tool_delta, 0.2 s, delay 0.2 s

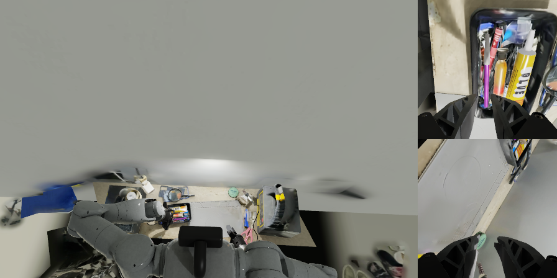R 132 1349 217, -33 56 76, -48 -79 38, 24. L -193 1394 272, 29 95 4, -14 0 99, 16. Camera 1485, 1 87 50, 100 -1 0

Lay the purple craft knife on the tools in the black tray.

R500500500500500500501 L482502452499499500499
